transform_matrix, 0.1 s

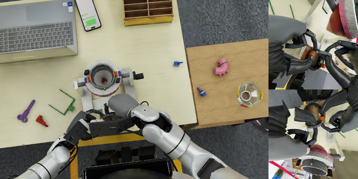R 278 36 143, -16 50 -85, 99 8 -14, 6, tips 64 101 102, 63 113 139, 46 91 76, 21 106 83, 1 113 79. L 266 55 114, -6 -98 -21, -98 2 20, 30, tips 59 -108 101, 57 -138 125, 32 -104 59, 13 -114 66, -8 -116 61. Camera 140 -43 1233, 20 -2 -98, -12 -99 0
right matrix: -0.004 0.987 -0.160 0.278 0.860 0.085 0.502 0.036 0.509 -0.136 -0.850 0.143; gripper: 0.006; thumb: 0.064 0.101 0.102; index: 0.063 0.113 0.139; middle: 0.046 0.091 0.076; ring: 0.021 0.106 0.083; little: 0.001 0.113 0.079
left matrix: 0.193 -0.979 -0.064 0.266 -0.217 0.021 -0.976 0.055 0.957 0.203 -0.209 0.114; gripper: 0.030; thumb: 0.059 -0.108 0.101; index: 0.057 -0.138 0.125; middle: 0.032 -0.104 0.059; ring: 0.013 -0.114 0.066; little: -0.008 -0.116 0.061

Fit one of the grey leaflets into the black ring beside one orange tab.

right matrix: -0.002 0.987 -0.161 0.278 0.860 0.084 0.503 0.036 0.510 -0.137 -0.849 0.143; gripper: 0.000; thumb: 0.064 0.101 0.103
left matrix: 0.192 -0.979 -0.065 0.267 -0.217 0.022 -0.976 0.053 0.957 0.202 -0.208 0.115; gripper: 0.028; index: 0.057 -0.138 0.124
